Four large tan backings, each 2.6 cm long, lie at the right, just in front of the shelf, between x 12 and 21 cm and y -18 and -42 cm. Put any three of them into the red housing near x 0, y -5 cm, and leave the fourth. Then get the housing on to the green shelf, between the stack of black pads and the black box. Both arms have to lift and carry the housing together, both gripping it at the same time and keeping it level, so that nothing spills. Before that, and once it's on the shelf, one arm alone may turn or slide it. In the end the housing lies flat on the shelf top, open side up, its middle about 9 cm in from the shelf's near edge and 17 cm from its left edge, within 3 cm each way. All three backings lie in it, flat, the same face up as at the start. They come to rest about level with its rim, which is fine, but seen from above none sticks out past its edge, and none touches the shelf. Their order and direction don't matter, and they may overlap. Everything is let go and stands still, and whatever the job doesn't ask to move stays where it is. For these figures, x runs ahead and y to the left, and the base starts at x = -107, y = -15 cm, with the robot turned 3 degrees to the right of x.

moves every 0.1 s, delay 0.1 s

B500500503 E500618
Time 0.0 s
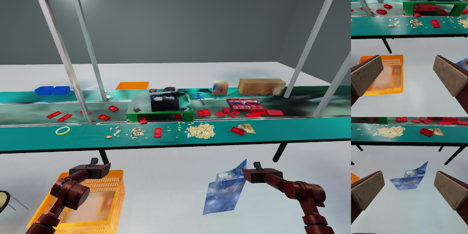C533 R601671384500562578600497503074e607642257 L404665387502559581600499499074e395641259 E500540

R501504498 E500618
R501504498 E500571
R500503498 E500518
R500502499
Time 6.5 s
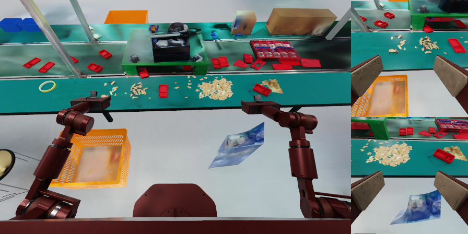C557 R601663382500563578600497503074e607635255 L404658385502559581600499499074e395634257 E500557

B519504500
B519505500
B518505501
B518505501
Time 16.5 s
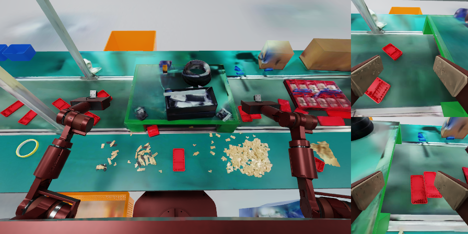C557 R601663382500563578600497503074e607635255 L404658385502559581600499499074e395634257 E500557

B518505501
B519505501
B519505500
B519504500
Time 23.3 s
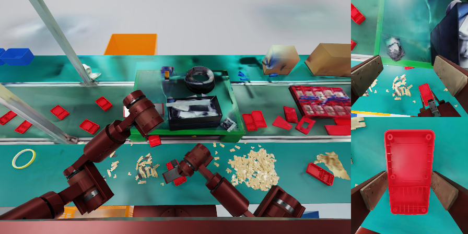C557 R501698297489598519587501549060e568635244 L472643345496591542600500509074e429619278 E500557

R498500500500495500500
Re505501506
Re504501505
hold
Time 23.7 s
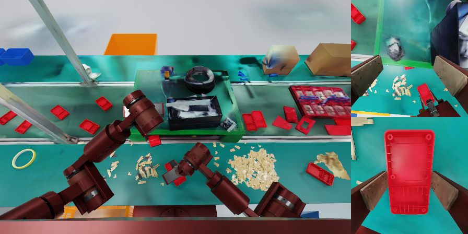C557 R501698297488598518585501553060e569635245 L472643345496591542600500509074e429619278 E500557

hold
hold
hold
R500500500500500500514
R500500500500500500514
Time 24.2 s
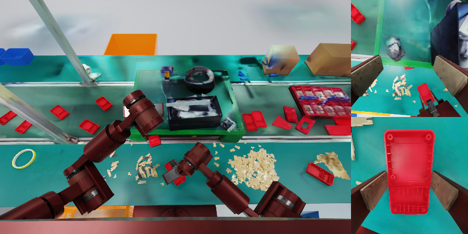C557 R501698297488598518585501553070e569635246 L472643345496591542600500509074e429619278 E500557

hold
hold
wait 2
R500491500
R501483500
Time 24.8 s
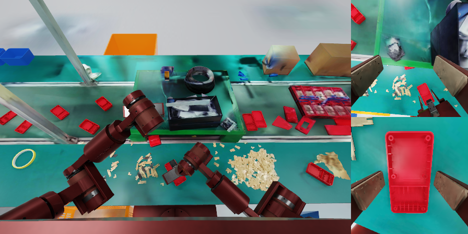C557 R501697297488598518585500553073e570635245 L472643345496591542600500509074e429619278 E500557

R512475504503503501500
R524468507506506502500
R542480512509510502500e538511491
R556494516512513503500e551512483
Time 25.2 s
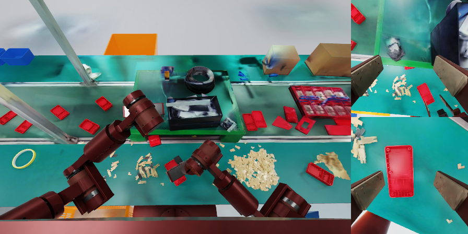C557 R511685301487595528590499544073e579637243 L472643345496591542600500509074e429619278 E500557

R562498516513513503500
R562497517513513503500
R561498516513513503500
R562498516513513503500
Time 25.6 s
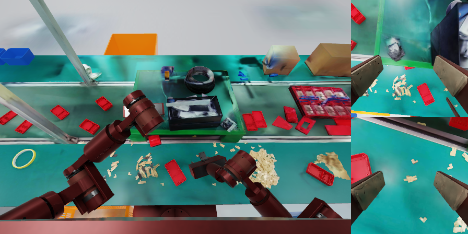C557 R537684309490587549597497525073e600640233 L472643345496591542600500509074e429619278 E500557

R559497515513512503500
R556497514512512503500e536491468
R546498511509510503500e525492473
R537499508508508502500
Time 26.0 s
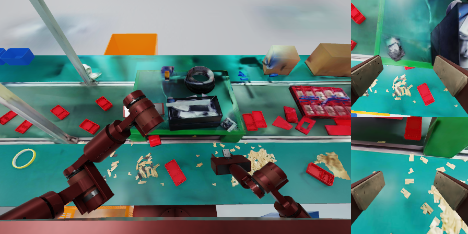C557 R561682315496576564600499507073e616637222 L472643345496591542600500509074e429619278 E500557

R525499506505505501500
R517500504503503500500
R508500502
hold
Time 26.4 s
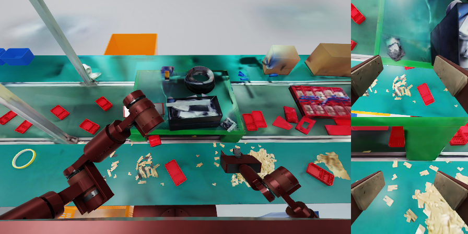C557 R568682317499572569600500501073e621636218 L472643345496591542600500509074e429619278 E500557

hold
hold
R504503503500498500466
R509507507500495500466
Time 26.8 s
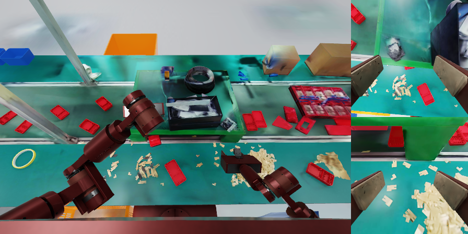C557 R569683317498573569600500502049e624634218 L472643345496591542600500509074e429619278 E500557

R518513513500490500491
R524517518500487500500
R522519518500490500500
R516518516500492500500
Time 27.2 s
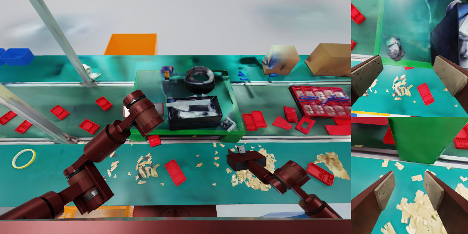C557 R578690324488573568598500517041e635631223 L472643345496591542600500509074e429619278 E500557

R507514511500496500500
R501510508
R499505503
hold
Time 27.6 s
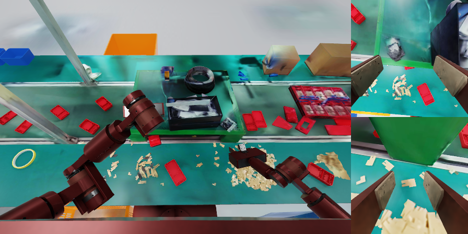C557 R580694327486573567598500521041e638629226 L472643345496591542600500509074e429619278 E500557

hold
hold
R499504501
R497508502
R498508501
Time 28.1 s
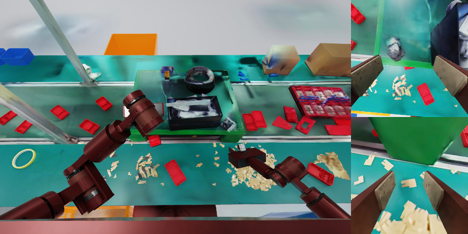C557 R579696328485573567598500521041e638630227 L472643345496591542600500509074e429619278 E500557

R499507500
R499505500
R499504500
R500502500
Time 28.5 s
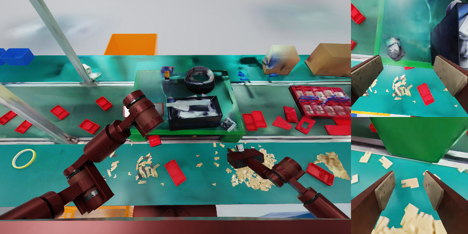C557 R578698328485572567598500521041e637630227 L472643345496591542600500509074e429619278 E500557

hold
hold
hold
hold
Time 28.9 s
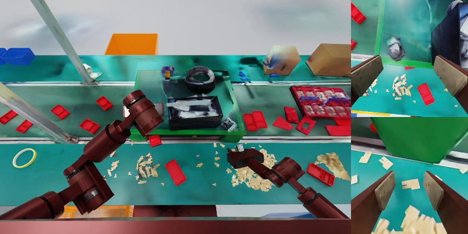C557 R578698328485572568598500521041e637630227 L472643345496591542600500509074e429619278 E500557

hold
hold
hold
R500500500500499500476
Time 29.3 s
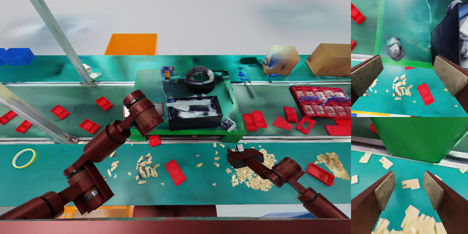C557 R578698328485572568598500521041e637630227 L472643345496591542600500509074e429619278 E500557

R500500500500499500476
R500500500500500500492
R499500500500500500492
R500500500500500500492
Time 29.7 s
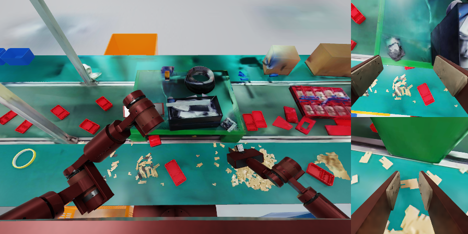C557 R578698328485572567598500522025e637630227 L472643345496591542600500509074e429619278 E500557

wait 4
R498492498
R497483496
R480480492500498500490
R463480488500495500490
R448488486500493500490
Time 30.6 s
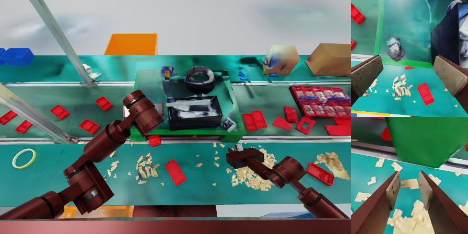C557 R570690325483572567597500525025e633632227 L472643345496591542600500509074e429619278 E500557

R439497486500492500490
R435498486500492501490
R435497486500492501490
R436498486500492500490e456511500
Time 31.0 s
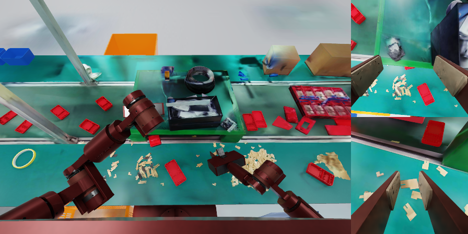C557 R543689318475572564593500537025e619637228 L472643345496591542600500509074e429619278 E500557

R435498486501492500490e455509499
R435498485500492501490
R436498485500491500490
R440497487500492500490
